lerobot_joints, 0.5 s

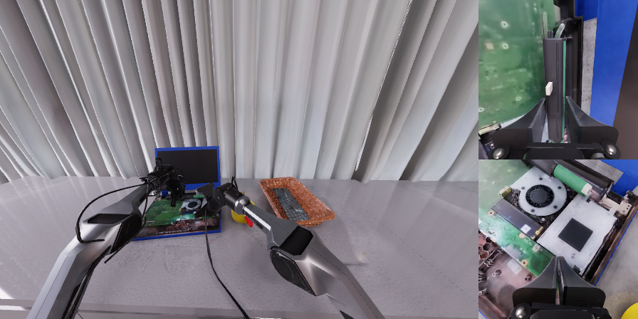R joints 41 146 -138 0 50 -1, 484 118 27, 46 40 -79, 65 -76 -1, 0. L joints -2 143 -138 1 65 -96, 587 281 34, 45 3 -89, 89 3 45, 23. Camera 1 -14 472, 93 -1 -37, -2 -100 0
{"right_j1.pos": 41.1, "right_j2.pos": 146.1, "right_j3.pos": -137.5, "right_j4.pos": 0.4, "right_j5.pos": 49.9, "right_j6.pos": -1.0, "right_grip.pos": 0, "left_j1.pos": -1.9, "left_j2.pos": 142.5, "left_j3.pos": -137.9, "left_j4.pos": 1.2, "left_j5.pos": 65.4, "left_j6.pos": -96.5, "left_grip.pos": 23}

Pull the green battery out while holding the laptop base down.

{"right_j1.pos": 41.0, "right_j2.pos": 138.1, "right_j3.pos": -130.9, "right_j4.pos": 0.2, "right_j5.pos": 48.5, "right_j6.pos": -0.6, "right_grip.pos": 15, "left_j1.pos": -2.5, "left_j2.pos": 117.2, "left_j3.pos": -111.9, "left_j4.pos": 0.2, "left_j5.pos": 65.9, "left_j6.pos": -95.2, "left_grip.pos": 0}
